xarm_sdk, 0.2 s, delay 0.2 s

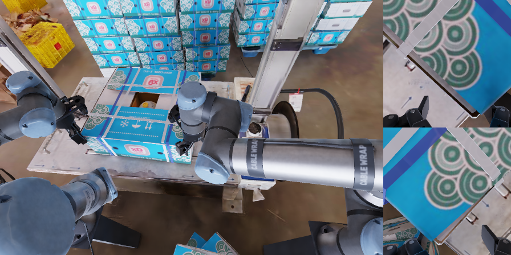R 282 44 136, 6 0 -100, 68 -73 4, 81. L 304 518 133, 5 0 -100, -74 -68 -4, 78. Camera -78 1 789, 57 8 -82, 9 -100 -3
right.set_servo_cartesian([281.9, 44.4, 135.7, 177.7, -2.4, 42.9])
right.set_gripper_position(783)
left.set_servo_cartesian([304.0, 518.2, 132.9, -177.8, -2.3, -47.4])
left.set_gripper_position(756)

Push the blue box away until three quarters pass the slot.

right.set_servo_cartesian([289.2, 42.5, 136.4, 177.7, -2.4, 42.9])
right.set_gripper_position(782)
left.set_servo_cartesian([309.6, 519.4, 134.3, -177.9, -2.2, -47.5])
left.set_gripper_position(753)
